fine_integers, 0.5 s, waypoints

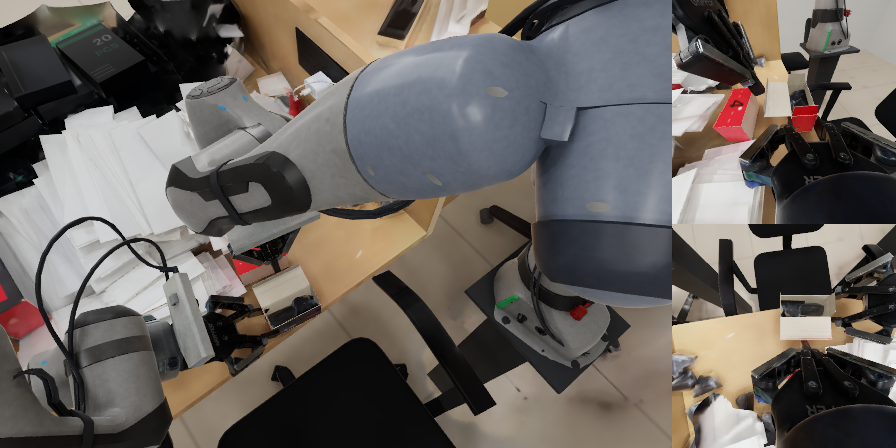R 305 -83 73, -34 7 -94, 14 99 2, 1. L 237 -18 35, -15 -85 -51, -98 18 -1, 43. Camera -7 18 810, 38 -29 -88, -59 -80 1
30520,-8269,7318,-1951,-27777,-642,67,23730,-1788,3499,14138,-17064,8179,4321

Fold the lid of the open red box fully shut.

30318,-8099,5622,-1897,-27456,-376,33,23661,-1770,3470,14171,-17015,8108,4329
